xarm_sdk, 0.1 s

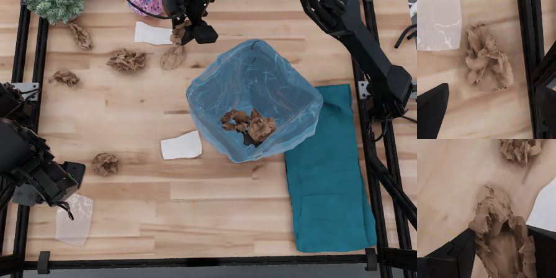R 188 47 78, -32 41 -85, 88 47 -10, 36. L -165 352 84, -7 23 -97, 20 96 21, 68. Camera -286 -10 875, 24 -1 -97, -2 -100 1
right.set_servo_cartesian([187.5, 46.8, 78.1, -173.0, -31.0, 114.7])
right.set_gripper_position(378)
left.set_servo_cartesian([-165.1, 352.0, 84.3, 167.5, -6.5, 169.4])
left.set_gripper_position(723)

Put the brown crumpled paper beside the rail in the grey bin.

right.set_servo_cartesian([170.0, 27.3, 143.1, -167.5, -26.9, 97.1])
right.set_gripper_position(0)
left.set_servo_cartesian([-164.6, 356.9, 57.4, 167.6, -11.1, 177.1])
left.set_gripper_position(715)
